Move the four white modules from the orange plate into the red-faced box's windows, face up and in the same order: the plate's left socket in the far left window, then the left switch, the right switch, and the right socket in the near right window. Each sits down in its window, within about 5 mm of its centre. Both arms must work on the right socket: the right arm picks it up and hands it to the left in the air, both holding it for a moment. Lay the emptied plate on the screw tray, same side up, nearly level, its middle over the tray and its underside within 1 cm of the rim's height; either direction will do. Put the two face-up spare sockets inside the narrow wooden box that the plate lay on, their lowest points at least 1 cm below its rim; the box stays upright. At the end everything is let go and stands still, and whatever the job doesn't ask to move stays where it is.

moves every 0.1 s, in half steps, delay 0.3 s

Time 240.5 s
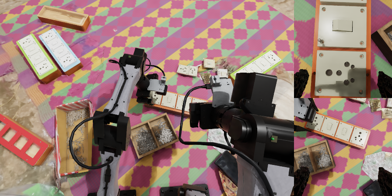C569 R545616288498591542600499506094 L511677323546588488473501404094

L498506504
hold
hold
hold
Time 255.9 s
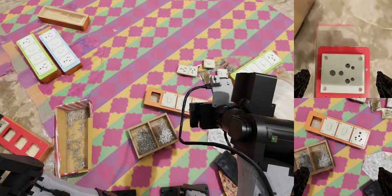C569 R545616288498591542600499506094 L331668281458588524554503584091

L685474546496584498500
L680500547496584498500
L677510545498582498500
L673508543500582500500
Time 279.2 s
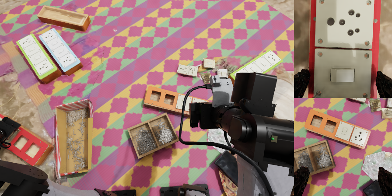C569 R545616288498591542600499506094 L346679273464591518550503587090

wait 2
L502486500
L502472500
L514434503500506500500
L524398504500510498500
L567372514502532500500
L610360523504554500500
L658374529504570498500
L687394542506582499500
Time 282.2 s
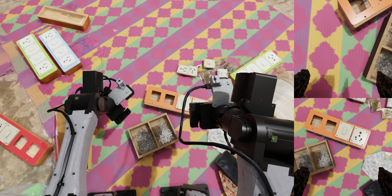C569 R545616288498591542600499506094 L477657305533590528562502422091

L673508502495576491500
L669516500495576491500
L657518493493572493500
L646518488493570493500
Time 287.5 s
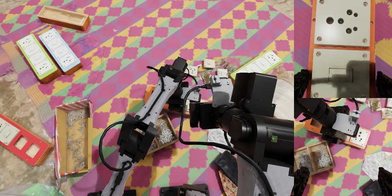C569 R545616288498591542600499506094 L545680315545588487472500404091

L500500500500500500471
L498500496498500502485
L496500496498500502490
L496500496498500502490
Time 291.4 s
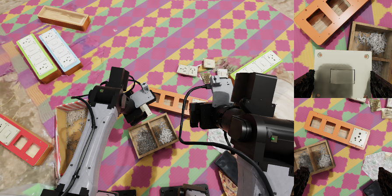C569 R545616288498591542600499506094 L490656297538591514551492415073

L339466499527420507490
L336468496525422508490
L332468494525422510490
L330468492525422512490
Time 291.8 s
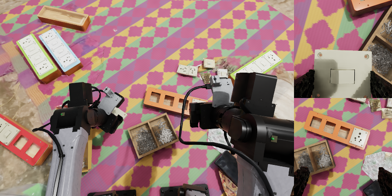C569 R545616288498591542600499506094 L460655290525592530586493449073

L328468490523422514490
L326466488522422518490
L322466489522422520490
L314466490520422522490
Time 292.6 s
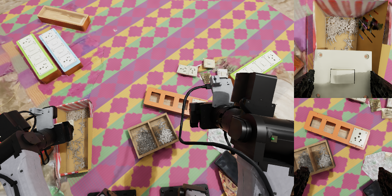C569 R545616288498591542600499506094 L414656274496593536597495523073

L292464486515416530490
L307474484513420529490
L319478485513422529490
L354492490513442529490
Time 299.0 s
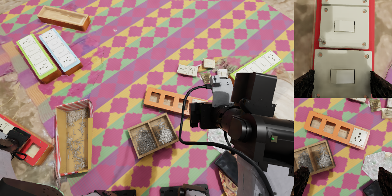C569 R545616288498591542600499506094 L361676264457588522550502587073

L502524498
L502520498
L502512498
L502504500
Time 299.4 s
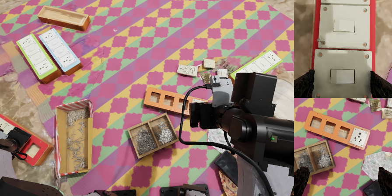C569 R545616288498591542600499506094 L361678265458588522550502587073

hold
hold
R502504502498504502500 L500502498500502500521
R504506504495510506500 L500502498500500500521
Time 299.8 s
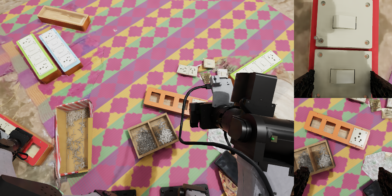C569 R545616288498591542600499506094 L361679264459588522550502587073

R509516509489524511500 L502502500500502500515
R515524515484536519500
R522532518477550526500 L502488498
R526534519475560530500 L502474498
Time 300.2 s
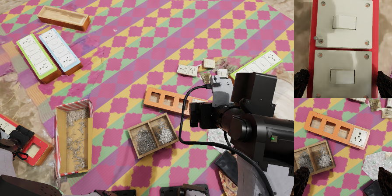C569 R545616288498591541600501503094 L361679265458588522550502587092

R525532516475566534500 L508432501
R521534516475568536500 L514392501500500498500
R519534514474568538500 L553358513501494488500
R517534514474568538500 L590338521506488482500
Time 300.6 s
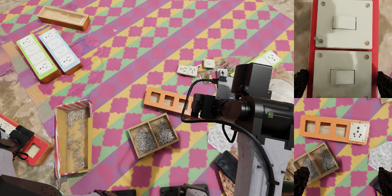C569 R550623293497595531597511478094 L362679264459589521550502587093

R517534516474568538500 L642352530507482473500
R515534515476568538500 L672378528505478466500
R515534515476570540500 L689418520502474460500
R515534513476570540500 L692444514500472458500
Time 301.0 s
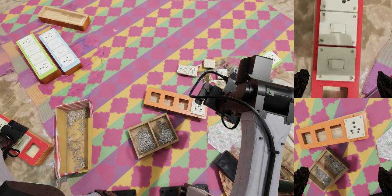C569 R556629298491597523582520447094 L369661269463590522548498588093

R515534515476570540500 L690452512500470460500
R512534517474568540500 L688454514502468462500
R512534517474568540500 L688454514504468462500
R512534519474568542500 L688456512504466462500
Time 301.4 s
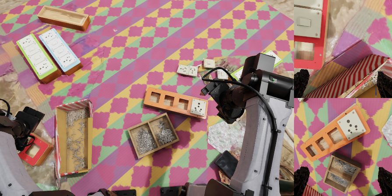C569 R561635300483597518560525424094 L393654276477595521542490590093

R511534515472568544500 L688460512504466460500
R510534517472568544500 L688462510502466458500
R507536515468568545500 L686460510502464458500
R503536510465568547500 L684456511504464458500
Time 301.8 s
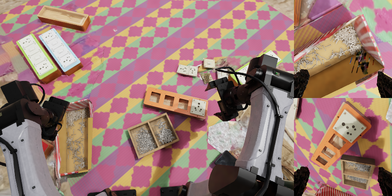C569 R567643303471594515524523406094 L424650285491597521530483594093

R503550510467556547500 L670452512504464460500
R503564508469546547500 L657446513506466462500
R497574506476530544500 L628448508505468468500
R494580503482518540500 L608456504503472470500
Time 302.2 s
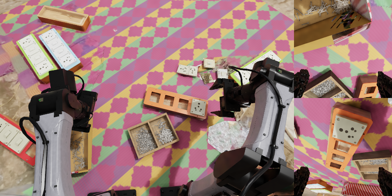C569 R570650305460590515494514401094 L450650290504598520518479596093

R488572499489510533500 L580464500500478476500
R486562495491506529500 L564468502502482480500
R488544495496504522500 L546470500502486484500
R489532493496502518500 L536474499501490488500
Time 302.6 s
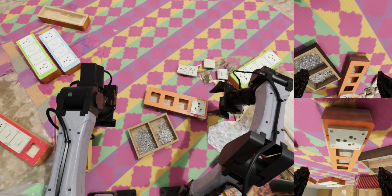C569 R572661306447584513479502402094 L470646293514596524505475597093

R489524491496502516500 L524476500501494490500
R489520491495500514500 L520476500501496492500
R489518489493500513500 L516478498501498492500
R489516487493500513500 L516480498501500492500
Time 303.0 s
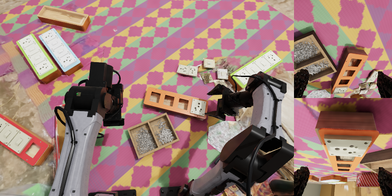C569 R572667307442581514477501403094 L476645294517595525497475597093

R489516487493500513500 L515480495501500494500
R489514487493500513500 L515480495501500494500
R489514487491500511500 L513484493
R489508487493500509500 L509492491
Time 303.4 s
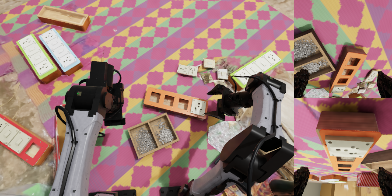C569 R572667307442580515477501403094 L476644294518595525496475597093

R491500487493500505500 L503498490
R491496489496500504500 L501498492
R495496491 L499498494
R497496494 L498498496
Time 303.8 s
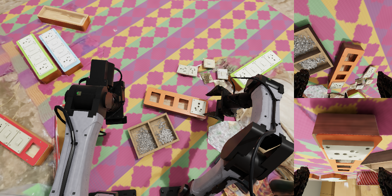C569 R571670307439578514477499403094 L478642295520594527496474596093

R498496496
R500496498
hold
hold
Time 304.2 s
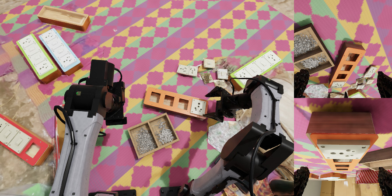C569 R571670306438577512477497403094 L478642294521594526495475597093

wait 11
R500504502
R498512502
R498524502
R501532506
R505528513504500496500
R508520517507500495500
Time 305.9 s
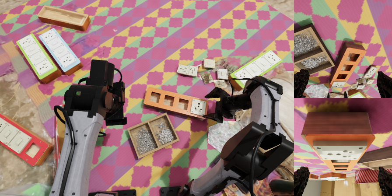C569 R570671304437577511477494403094 L478642294521594526495475597093

R508514519507500495500
R506514517504500496500
R505514515
R505512513
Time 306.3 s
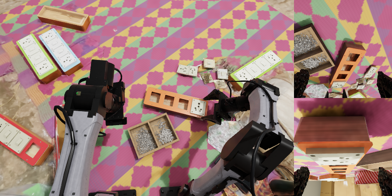C569 R570674304437577510477494403094 L478642294521594526495475597093

R505512513
R503512512
R501520508
R501526506
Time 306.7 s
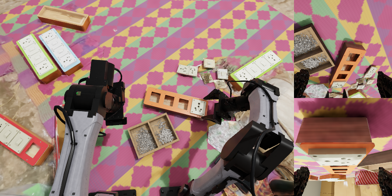C569 R570674304437577511477495403094 L478642294521594526495475597093

R502530502
R500532500
R498526498
R498520498
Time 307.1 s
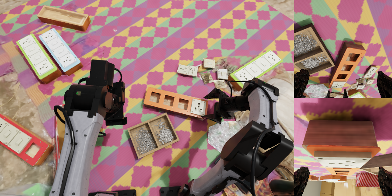C569 R571675305438578513477498403094 L478642294521594526495475597093

R498516498
R498514498
R498514498
R496514498
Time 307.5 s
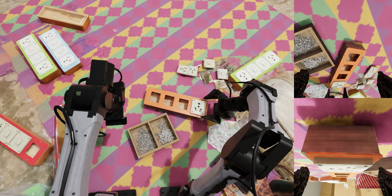C569 R571677306439578513477498403094 L478642294521594526495475597093

R498512498
R498508498
hold
hold
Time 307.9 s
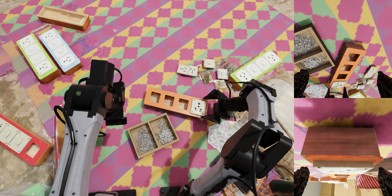C569 R571678306438578513477497403094 L478642294521594526495475597093

hold
hold
R500500500500502500468
R500500500500502500468
R500498500500500500484
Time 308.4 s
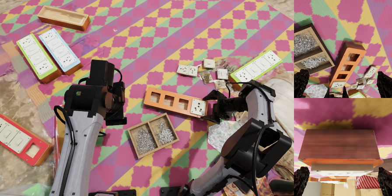C569 R571678305438577512477497403094 L478642294521594526495475597093

R500498500500500500491
R500498500500500500491
R500498500500500500491
hold
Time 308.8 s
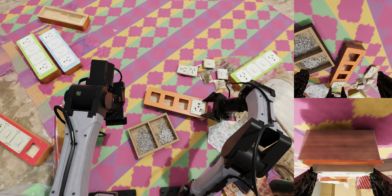C569 R571679305438577512476496403072 L478642294521594526495475597093

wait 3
R500494500
R500492498
R498480498
R498470496
R498436496502498498490
R498404496504496496490
R470380497509490491490
R438372492513484487490
R391396486515482485490
R361424483515482485490
R351458480513486487490
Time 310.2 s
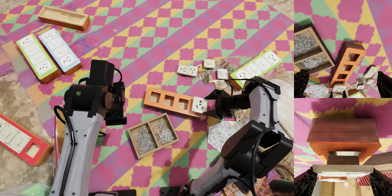C569 R570671306439578512478498403072 L478642294521594526495475597093

R362478495517488486490
R372482510524492482490 L500504500
R374480518528494483490 L502510502
R374476520530494483490 L504522504
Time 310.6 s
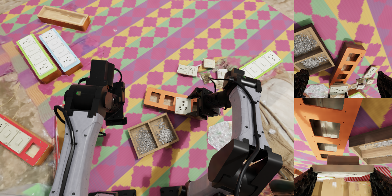C569 R543662302441581506492501400072 L478642294521594526495475597093

R373474524530496485490 L507534507
R381474525529498487490 L509540515
R389474526529498487490 L512540519
R411472528527500491490 L514536521
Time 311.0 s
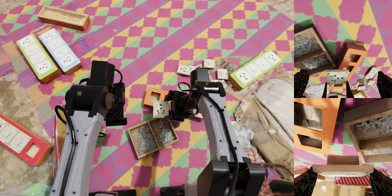C569 R522662301446584505501506400072 L478644293520595524496476597093

R427468527527502493490 L514532521
R447468529527504494490 L512526521
R457466532524504496490 L510522519
R469466531524502498490 L509520515
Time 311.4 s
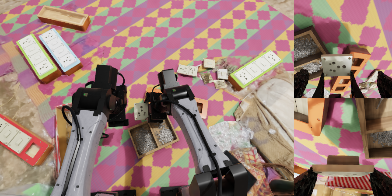C569 R503663299451587505508510401072 L479650294521595523496477597093

R479464532522502500490 L507520511
R485464533522502500490 L505518509
R487464533522502502490 L505516509
R489464533522500502490 L505514507
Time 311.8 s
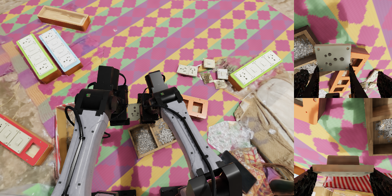C569 R497663299454588507508512401072 L480651295521594525496475597093

R489464533522500504490 L505514507
R491464531522500504490 L505514507
R491464531522500504490 L503514506
R491466527518500504490 L502514504
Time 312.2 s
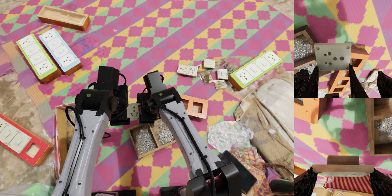C569 R497663299455589508508512401072 L480652296521594526496474597093

R492466521516498504490 L500512504
R495472514512498503490 L500510502
R497480506508500501490 L498506502
R500490500 L498502500
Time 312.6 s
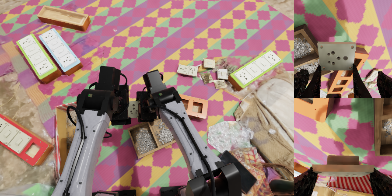C569 R496662302454588512507517402072 L481652296521594526496474597093

hold
hold
hold
L502508502
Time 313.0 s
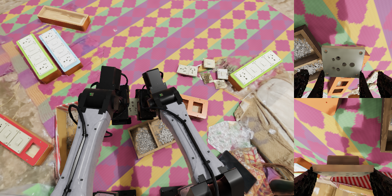C569 R495659303453587516507522403072 L481653297521594525496475597093

L506516505
L509530507
L513538511
L511530511
L507516511
L503504510
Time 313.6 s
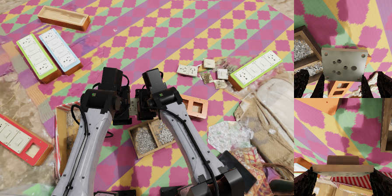C569 R495659303453587516507522403072 L481656297521595524496476597093

L501500506
hold
hold
L504508502
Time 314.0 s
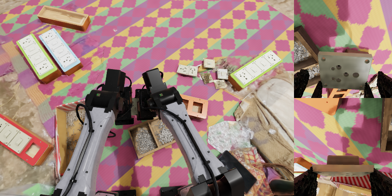C569 R495659303453587516507522403072 L482660298521595525496475597093

L506516505
L505522507
L503522508
L501514508
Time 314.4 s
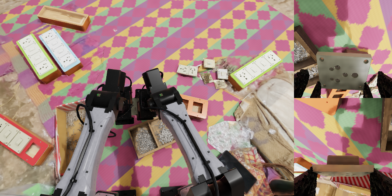C569 R495659303453587516507522403072 L483660298521595525496475597093

L501506506
L502500504
hold
hold
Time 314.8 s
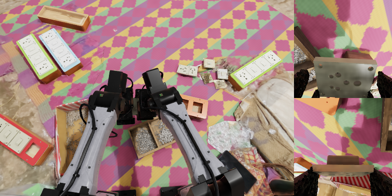C569 R495659303453587516507522403072 L483663299521595525496475597093

hold
L500500500500502498469
L500500500500502498469
L500500500500502498484
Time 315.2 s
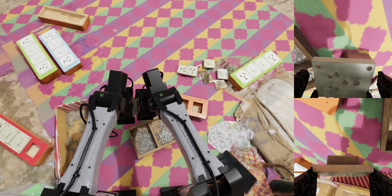C569 R495659303453587516507522403072 L483663299521594525496475597093

L500502500500500498490
L500502500500500498490
L500500500500500498490
hold
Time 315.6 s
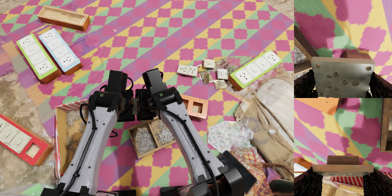C569 R495659303453587516507522403072 L483663299521594525496475597073

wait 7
R500502500500500500521
R500502500500500500521
R500502500500500500514
L500496502
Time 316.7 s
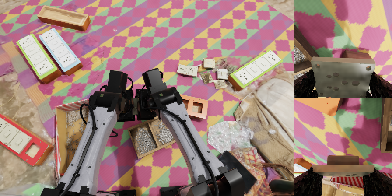C569 R495659303454587516507522403075 L483663299521594526496475597073

L500496502
L500496502
L500496502
L500496502
R506490497 L500496502
R511478495 L500496502
R533456493500494498500 L490490497502502502490
R551434491502490496500 L479484492500504502490
R575446497505472484500 L448466481497508506490
